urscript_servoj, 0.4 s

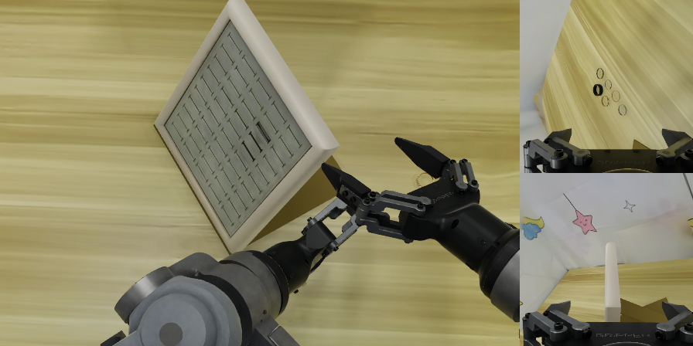R joints -86 43 13 137 68 -28 10, 368 -39 231, 64 68 -37, 47 -72 -51, 101. L joints 77 -59 13 -127 76 8 49, 333 -49 87, 53 -56 -64, -44 46 -77, 101. Camera 97 40 1000, 30 2 -95, 6 -100 0
servoj([-1.5041, 0.7521, 0.2309, 2.3843, 1.1907, -0.4801, 0.1775]) # right
rq_move(1) # right
servoj([1.3365, -1.0248, 0.2220, -2.2142, 1.3209, 0.1483, 0.8527]) # left
rq_move(2) # left

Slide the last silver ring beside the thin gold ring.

halt
